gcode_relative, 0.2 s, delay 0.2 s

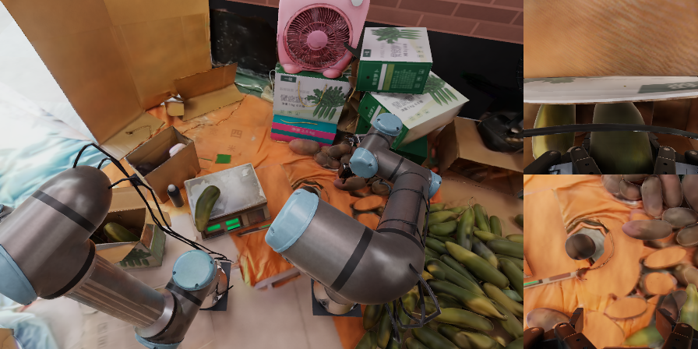R 360 -299 337, 0 0 -100, 9 -100 0, 83. L 140 694 215, 16 -29 -94, -16 94 -31, 62. Camera -195 43 1211, 54 0 -84, 4 -100 2

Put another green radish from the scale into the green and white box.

T1 G91 G1 X0.0 Y0.0 Z0.0 A0.0 B0.0 C0.0 S83.2
T2 G91 G1 X0.0 Y0.0 Z-7.0 A0.0 B0.0 C0.0 S21.0
